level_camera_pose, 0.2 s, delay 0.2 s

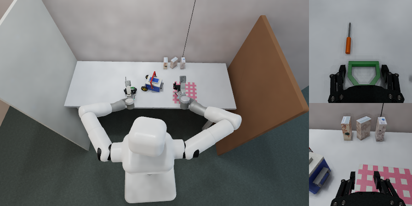R 199 1104 756, -6 42 91, 100 0 6, 38. L -202 1224 779, -11 51 85, 99 0 13, 72. Camera 1245, 1 89 46, 100 -1 0
R550776439494542591600500506038 L450806445489551585599500513072

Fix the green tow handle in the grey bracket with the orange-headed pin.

L450808445489551585599500513068
